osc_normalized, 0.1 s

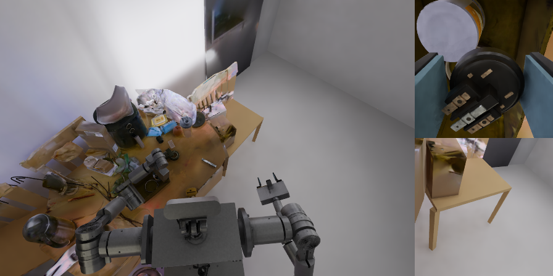R 310 -406 161, 93 1 -38, 14 -94 30, 82. L 395 237 123, -4 18 -98, -74 -67 -9, 40. Camera -88 -36 1335, 51 -3 -86, -8 -100 -1

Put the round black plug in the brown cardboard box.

[0.000, 0.000, 0.000, 0.000, 0.000, 0.000, -1.00, -0.061, 0.169, -0.019, 0.040, 0.015, 0.005, 0.99]
